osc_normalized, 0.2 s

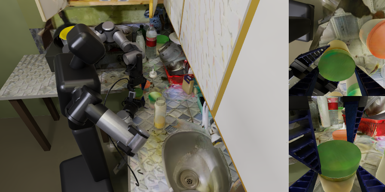R 342 58 46, 59 80 -12, 81 -59 0, 72. L 342 55 84, 1 0 -100, 97 23 1, 76. Camera 14 -867 986, 27 67 -69, 92 -38 -1

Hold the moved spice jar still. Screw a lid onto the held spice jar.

[0.000, 0.000, 0.000, 0.000, 0.000, 0.000, -0.32, 0.000, 0.000, 0.002, 0.000, 0.000, -0.473, 0.31]
